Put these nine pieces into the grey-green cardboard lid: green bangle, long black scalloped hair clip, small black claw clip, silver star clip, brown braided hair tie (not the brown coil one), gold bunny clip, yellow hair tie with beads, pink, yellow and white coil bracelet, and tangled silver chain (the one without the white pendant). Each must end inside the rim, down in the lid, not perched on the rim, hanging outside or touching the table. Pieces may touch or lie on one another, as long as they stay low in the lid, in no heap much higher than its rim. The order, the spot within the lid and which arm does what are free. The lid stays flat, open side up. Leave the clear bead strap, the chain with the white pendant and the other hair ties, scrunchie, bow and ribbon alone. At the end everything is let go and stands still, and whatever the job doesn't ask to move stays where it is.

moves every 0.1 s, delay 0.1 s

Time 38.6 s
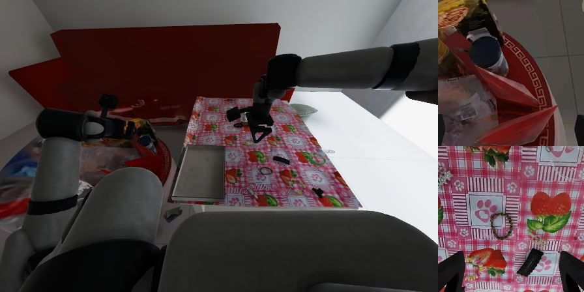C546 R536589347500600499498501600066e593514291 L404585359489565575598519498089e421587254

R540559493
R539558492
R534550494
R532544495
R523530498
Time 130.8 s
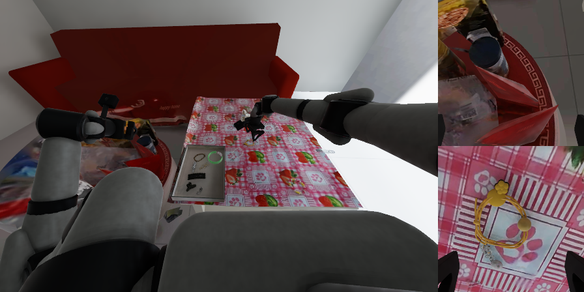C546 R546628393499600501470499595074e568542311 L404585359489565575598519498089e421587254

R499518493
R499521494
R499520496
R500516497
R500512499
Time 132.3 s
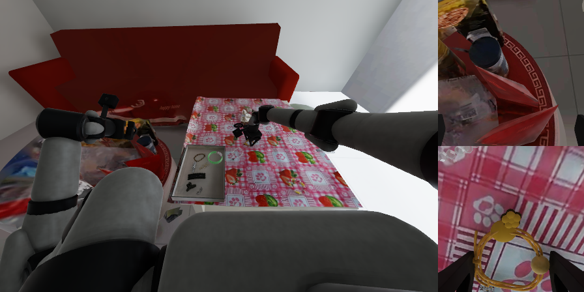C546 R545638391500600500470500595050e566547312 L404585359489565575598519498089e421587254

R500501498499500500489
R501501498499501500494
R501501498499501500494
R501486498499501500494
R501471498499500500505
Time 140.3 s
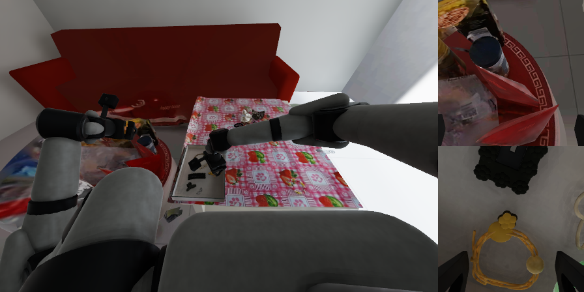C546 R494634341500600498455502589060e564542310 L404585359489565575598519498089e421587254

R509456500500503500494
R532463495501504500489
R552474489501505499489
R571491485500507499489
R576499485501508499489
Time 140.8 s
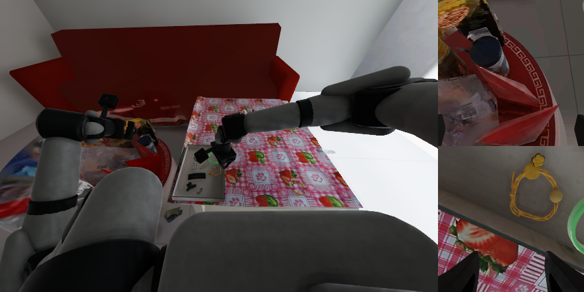C546 R507618337500600499459501591044e577530305 L404585359489565575598519498089e421587254

R575502482501507500490
R572502481500506500495
R572499484501507500500
R572499484502507500500
R572500484502507500500
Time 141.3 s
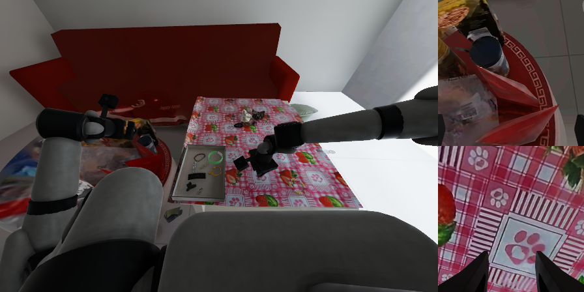C546 R543621327500600497470503595032e600522286 L404585359489565575598519498089e421587254

R572502484501507500500
R569505485502507500500
R566508485502506499500
R559509487501506499500
R550509489501505500500e508499472
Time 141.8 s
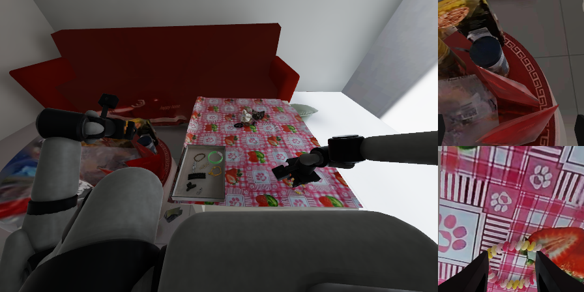C546 R576625318499600497480503598032e611515263 L404585359489565575598519498089e421587254

R535507493501503500500e506501481
R526507492
R513504495
R506500500501501500500
R503500501
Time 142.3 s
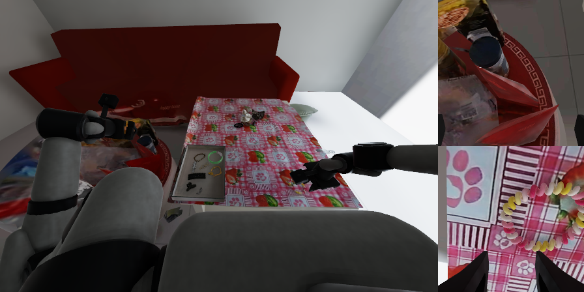C546 R590627315500600498484502599032e613515255 L404585359489565575598519498089e421587254

hold
R502499501
hold
hold
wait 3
R500500501
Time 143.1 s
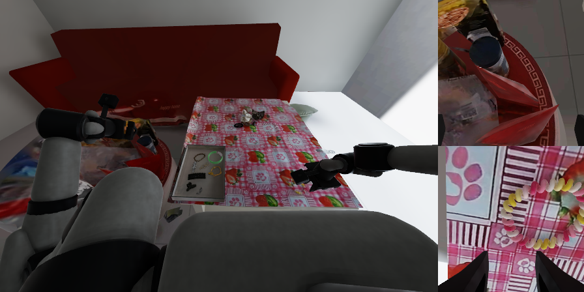C546 R590627315500600499485501599032e613515255 L404585359489565575598519498089e421587254

R499500500
R498504499
R496507498
R495513496
R494517496
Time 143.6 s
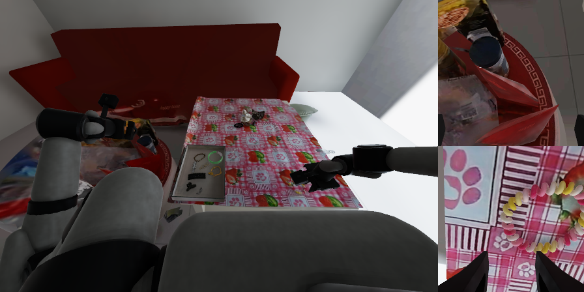C546 R590629315499600500485500599032e613516256 L404585359489565575598519498089e421587254

R495520496
R496520497
R498516499
R498512499
R499506500
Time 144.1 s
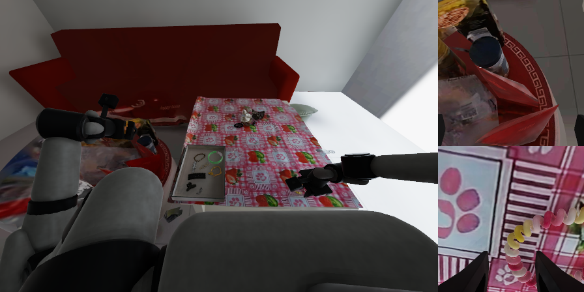C546 R588637314499600499485501599032e613520261 L404585359489565575598519498089e421587254

R499503501
R499502501501499500494
R499502501501499500494
R499501500500499500489
R499501499499500500489
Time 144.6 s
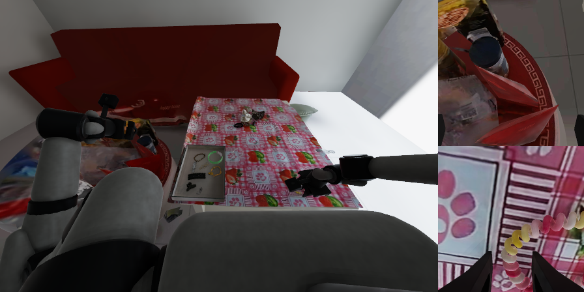C546 R588638314499600500485500599025e613521262 L404585359489565575598519498089e421587254

R499501499499500500489
R499501499499500500491
R499501499499499500492
R499501499499499500494
R499501499499500500495
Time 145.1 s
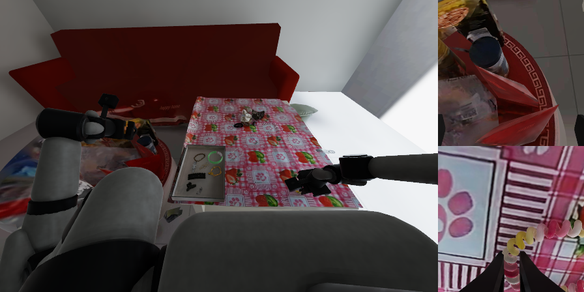C546 R588638315499600501485499599010e613521262 L404585359489565575598519498089e421587254

R500501499500500500495
R499501499499500500504
R499486498
R499471498
R500461499
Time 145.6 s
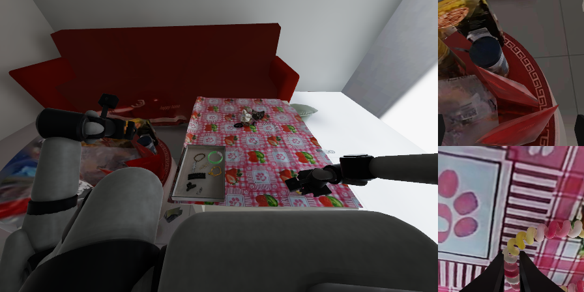C546 R588636313499600499485501599010e613520261 L404585359489565575598519498089e421587254

R501459502
R500475501
R499490500
R497498498
R497499497
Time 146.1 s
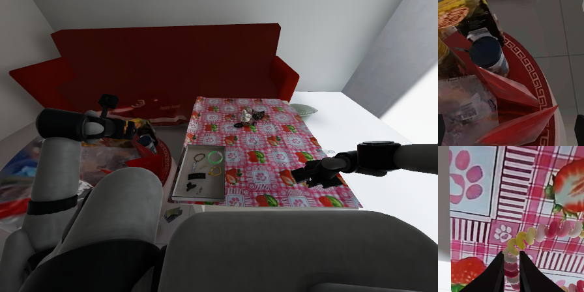C546 R589624315500600501485499599010e612513253 L404585359489565575598519498089e421587254

R497499497
R498500497
R498500497
R498500497
R498499498
R498499498
R498499498
R498499498
R498500498
R498500498
R498499498
R498499498
R498499498
R498499498
R498500498
hold
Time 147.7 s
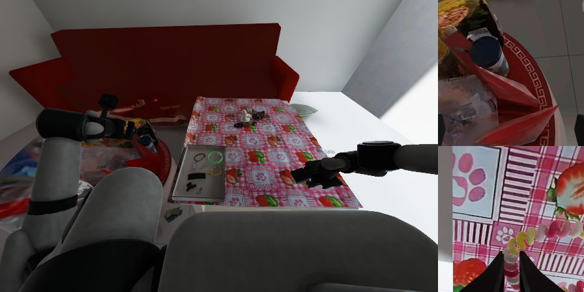C546 R589624315500600500485500599010e612513253 L404585359489565575598519498089e421587254

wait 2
R498499500
R496499500
R488498500500498500500
R480498501
R464497502500496500500
R453497504500495500500
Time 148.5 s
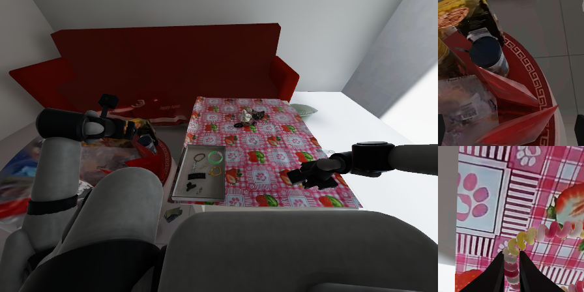C546 R583624314500600500483500599010e612514255 L404585359489565575598519498089e421587254

R438496503500493500500
R431495504500493500500
R423495505500492501500
R421495507501492501500
R420496504500491501500
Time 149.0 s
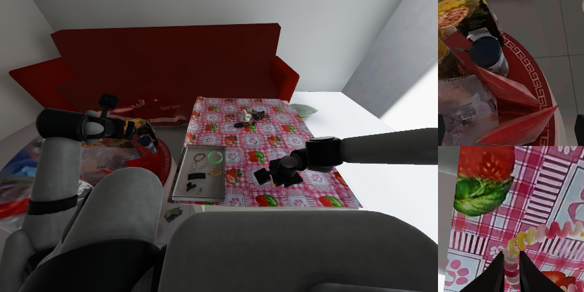C546 R553622316501600500473501596010e607520274 L404585359489565575598519498089e421587254

R419495502500491501500
R419495503500491501500
R420496502499492500500
R423500503500494500500
R424503502500495501500
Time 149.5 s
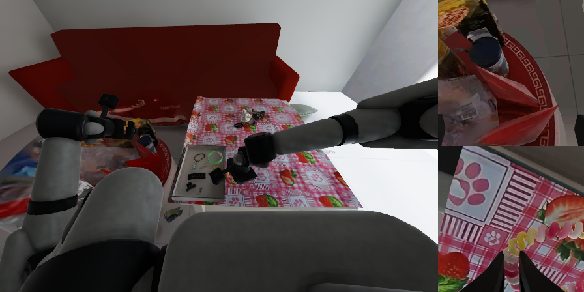C546 R515620318501600500461500592010e588533300 L404585359489565575598519498089e421587254

R446521499499496501500
R466535499
R488536499
R496527500
R497513501501499501514
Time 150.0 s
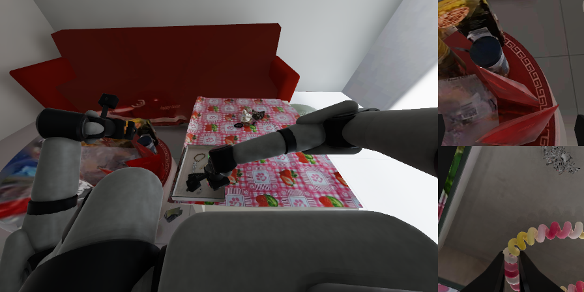C546 R497633317501600497458503591010e570546309 L404585359489565575598519498089e421587254

R498505504502500501514
R497501504502500501510
R498500503
R498499503
R498499503
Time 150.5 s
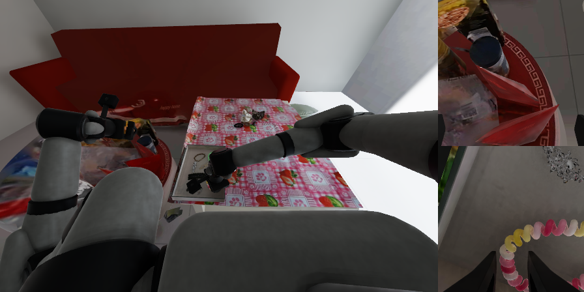C546 R497635318500600499458501591022e569548309 L404585359489565575598519498089e421587254

R498499503
R498499503
R498499503
R499499502
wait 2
R500498500
R500496500
R500488500
R500481501
R499467501500500499540
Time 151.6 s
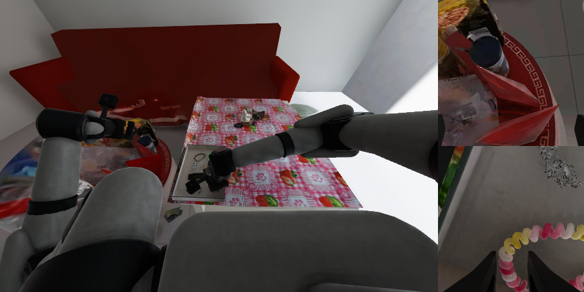C546 R496634317499600499456500590022e569547309 L404585359489565575598519498089e421587254

R501456503500501499540
R492443505500501500540
R487437507500501499535
R477437510500501499523
R470440510500500499509
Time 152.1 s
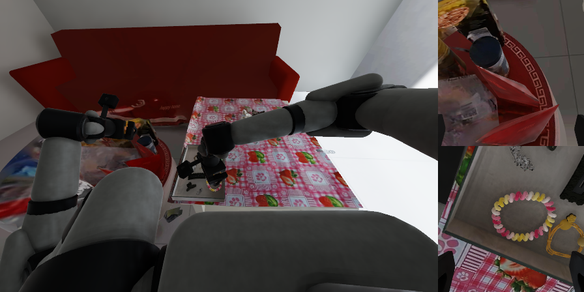C546 R491610320499600500457500590084e568533309 L404585359489565575598519498089e421587254

R471450509
R475456509
R482469504
R486477502
R493488499e492485496
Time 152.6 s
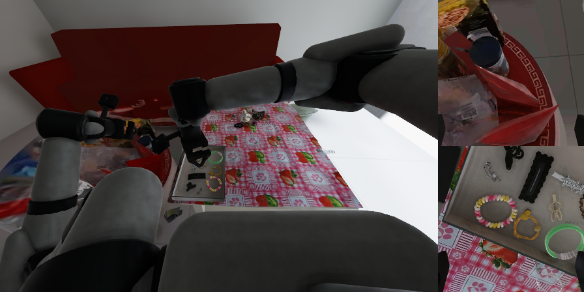C546 R479589325500600501458499591088e557519309 L404585359489565575598519498089e421587254

R497493499e496488496
R499495501
R499496501
R499497500
R500498500
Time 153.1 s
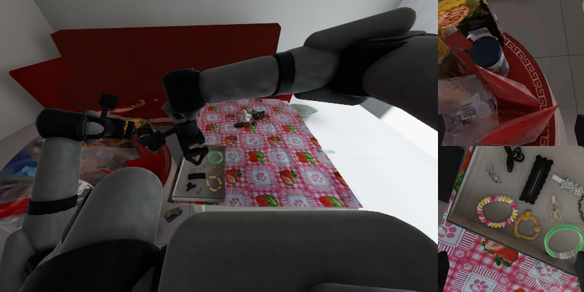C546 R478587325501600499458501591088e556516308 L404585359489565575598519498089e421587254

hold
R500498499
R500498499
R500498499
R500498500
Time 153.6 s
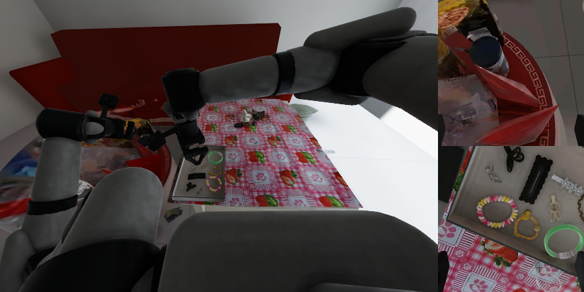C546 R478587325501600499457501591088e556516308 L404585359489565575598519498089e421587254

R500498500
hold
hold
hold
hold
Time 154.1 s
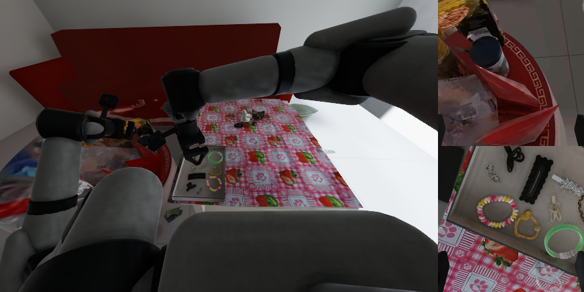C546 R478587325501600499458501591088e556516308 L404585359489565575598519498089e421587254

hold
hold
hold
hold
hold
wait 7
done
